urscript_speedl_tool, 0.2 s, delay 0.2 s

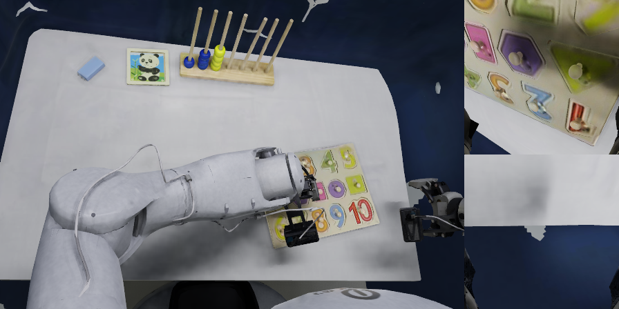R 607 749 189, -6 96 28, -20 -29 94, 118. L 310 814 217, 46 88 10, -87 47 -18, 120. Camera 850, 19 92 35, 98 -21 0

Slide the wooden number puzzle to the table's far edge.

speedl(in_tool([0.000, 0.000, 0.000, 0.00, 0.00, 0.00]), a=5) # right
rq_move(6) # right
speedl(in_tool([-0.029, 0.024, 0.019, -0.08, -0.04, -0.08]), a=5) # left
rq_move(0) # left
